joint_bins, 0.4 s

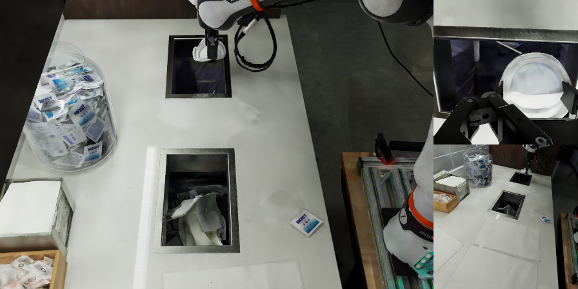R joints -52 28 10 -100 -12 134 -42, 494 -489 88, 3 -14 -99, -8 99 -15, 66. Camera 442 521 901, 2 -64 -77, -100 -4 0

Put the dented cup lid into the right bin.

135 166 120 146 121 149 134 77
